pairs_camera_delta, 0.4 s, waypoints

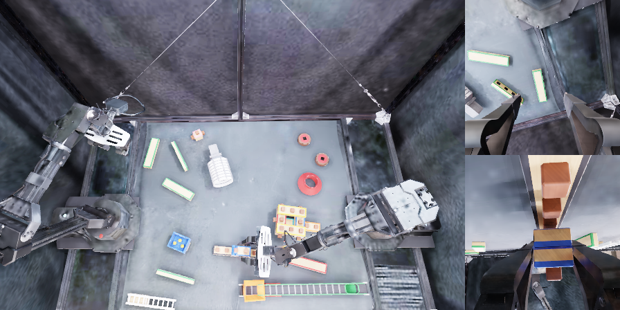R 27 324 961, -70 23 68, -8 92 -39, 31. L -370 -16 908, 2 39 92, -94 -30 15, 56. Camera 1056, -2 -40 -92

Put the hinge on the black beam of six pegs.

R: position x=+1 y=+1 z=+3 grip=-31 | L: position x=+0 y=+0 z=+0 rotation rx=-0.1 ry=+0.0 rz=+0.0 grip=+1
